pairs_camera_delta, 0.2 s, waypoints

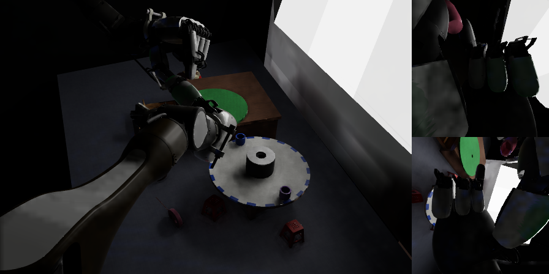R -39 -75 770, -18 -77 62, -48 -48 -74, 64, tips 28 118 71, 30 29 78, 19 75 5, 35 73 -7, 50 72 -24. L -47 -113 802, -3 68 -74, 87 -34 -35, 19, tips 39 -99 65, 38 -54 68, 19 -76 8, 34 -74 -5, 46 -74 -24. Camera 667, 0 -77 -64

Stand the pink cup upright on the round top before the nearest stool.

R: position x=-1 y=-3 z=+2 rotation rx=+0.5 ry=+0.0 rz=-0.1 grip=-19 thumb thumb_x=+1 thumb_y=-5 thumb_z=+0 index index_x=+1 index_y=+5 index_z=-1 | L: position x=+0 y=+0 z=+0 rotation rx=+0.0 ry=-0.1 rz=+0.0 grip=-19 thumb thumb_x=+0 thumb_y=+0 thumb_z=+0
